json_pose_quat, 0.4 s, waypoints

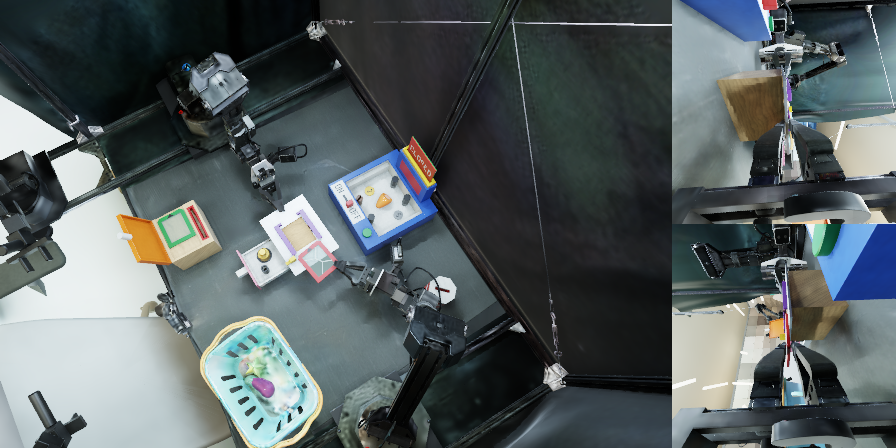R 95 -98 98, -50 86 1, -1 1 -100, 5. L 43 97 95, 7 -100 0, 0 0 100, 4. Camera -33 -301 1193, 15 26 -95, 86 -50 0
{"right": {"position": [0.095, -0.098, 0.098], "rotation": [0.685, -0.680, -0.181, 0.188], "gripper": 0.005}, "left": {"position": [0.043, 0.097, 0.095], "rotation": [0.707, 0.707, 0.027, 0.026], "gripper": 0.004}}

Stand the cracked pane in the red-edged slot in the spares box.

{"right": {"position": [0.094, -0.112, 0.138], "rotation": [0.676, -0.687, -0.204, 0.175], "gripper": 0.000}, "left": {"position": [0.044, 0.097, 0.095], "rotation": [0.707, 0.706, 0.027, 0.027], "gripper": 0.000}}
